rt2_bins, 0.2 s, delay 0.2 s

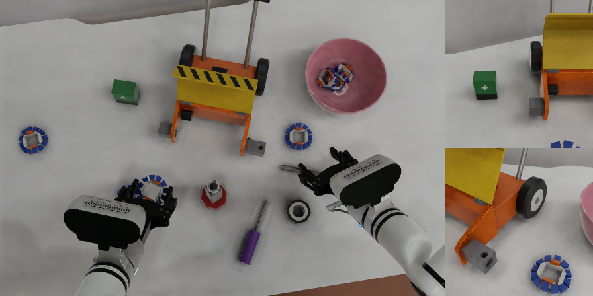R 338 -198 47, 67 23 -71, 32 -95 -1, 58. L 318 101 118, 66 -26 -71, -36 -93 1, 52. Camera 152 9 975, 25 -4 -97, -15 -99 0

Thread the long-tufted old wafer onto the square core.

0 128 128 128 128 128 128 0 119 116 132 127 129 105 209
